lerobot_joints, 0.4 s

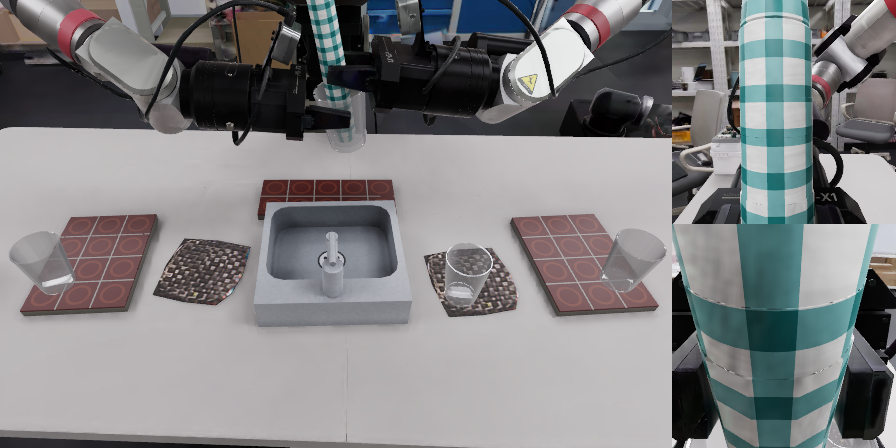R joints -48 -56 64 -103 15 -34 -34, 261 28 291, -5 99 -9, 100 5 1, 66. L joints -33 60 -52 -106 -3 -46 47, 259 21 344, 5 -99 14, -100 -5 -1, 32. Camera 811 32 600, -72 -1 -69, -2 100 0
{"right_j1.pos": -47.5, "right_j2.pos": -56.4, "right_j3.pos": 64.1, "right_j4.pos": -102.6, "right_j5.pos": 14.7, "right_j6.pos": -33.9, "right_j7.pos": -33.9, "right_grip.pos": 75, "left_j1.pos": -33.3, "left_j2.pos": 59.5, "left_j3.pos": -52.0, "left_j4.pos": -106.0, "left_j5.pos": -3.4, "left_j6.pos": -45.6, "left_j7.pos": 46.8, "left_grip.pos": 36}

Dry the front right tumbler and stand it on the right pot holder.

{"right_j1.pos": -31.9, "right_j2.pos": -56.0, "right_j3.pos": 56.6, "right_j4.pos": -116.1, "right_j5.pos": 12.2, "right_j6.pos": -14.1, "right_j7.pos": -40.3, "right_grip.pos": 29, "left_j1.pos": -14.0, "left_j2.pos": 54.5, "left_j3.pos": -41.5, "left_j4.pos": -118.5, "left_j5.pos": -0.1, "left_j6.pos": -29.4, "left_j7.pos": 63.8, "left_grip.pos": 0}
